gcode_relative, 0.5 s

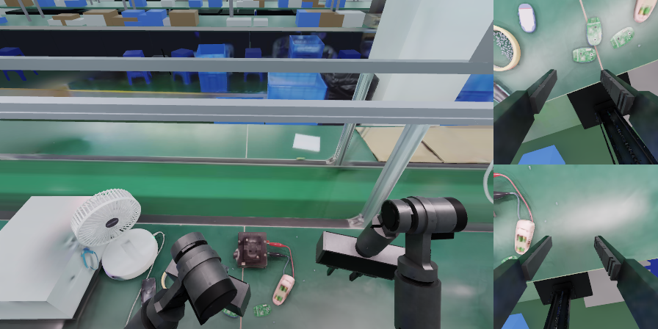R 411 -239 139, 15 -3 -99, -24 -97 -1, 49. L 357 68 122, 12 -5 -99, -40 -92 0, 49. Base. Camera 144 0 742, 76 0 -65, 0 -100 0

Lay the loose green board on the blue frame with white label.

T1 G91 G1 X0.0 Y0.0 Z0.0 A0.0 B0.0 C0.0 S48.1
T2 G91 G1 X8.2 Y-58.5 Z-31.0 A2.3 B3.4 C-31.0 S41.2
